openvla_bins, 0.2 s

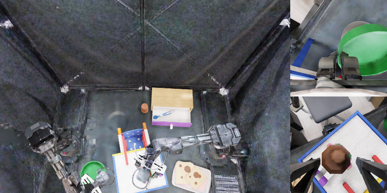R 4 371 922, -22 76 61, -88 -43 22, 64. L -240 475 1023, 23 18 96, -69 -66 29, 5. Camera 1260, 0 -43 -90

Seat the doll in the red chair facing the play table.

128 128 128 128 128 129 237 128 128 128 128 128 128 0
